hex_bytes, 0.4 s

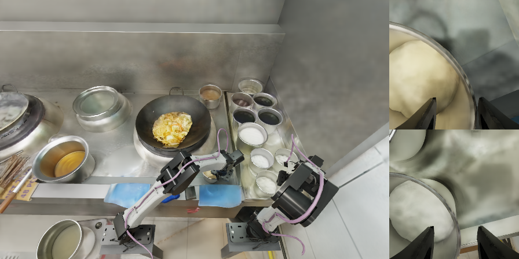R 429 808 336, 1 97 26, 94 8 -32, 38. L 147 895 423, 3 97 23, 87 9 -49, 37. Camera 917, 0 77 64, 100 -1 0

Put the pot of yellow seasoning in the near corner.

8085776ED7F88716F992A7A96BF52C7FC8417DD947
